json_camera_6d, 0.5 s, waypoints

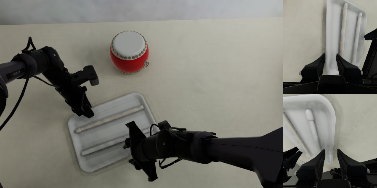R -31 174 664, -45 31 84, 39 91 -13, 36. L -172 51 732, 39 64 66, 37 55 -75, 35. Camera 706, 0 -47 -88
{"right": {"position": [-0.031, 0.174, 0.664], "rotation": [0.804, -0.262, 0.534, 0.385, 0.913, -0.132], "gripper": 0.036}, "left": {"position": [-0.172, 0.051, 0.732], "rotation": [0.844, -0.535, 0.020, 0.367, 0.552, -0.749], "gripper": 0.035}}

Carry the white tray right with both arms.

{"right": {"position": [-0.027, 0.170, 0.671], "rotation": [0.803, -0.262, 0.535, 0.386, 0.913, -0.132], "gripper": 0.036}, "left": {"position": [-0.169, 0.049, 0.739], "rotation": [0.842, -0.539, 0.016, 0.367, 0.552, -0.749], "gripper": 0.036}}
